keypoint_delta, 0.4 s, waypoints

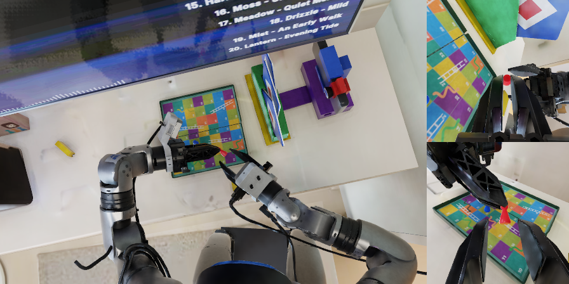R -59 788 112, -73 22 65, 64 -10 76, 30. L -89 781 130, 94 29 18, 34 -85 -40, 7. Camera 850, -11 98 18, 99 12 0

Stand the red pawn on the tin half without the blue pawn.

R521492481498501499504500505 L501490516490533500492516500
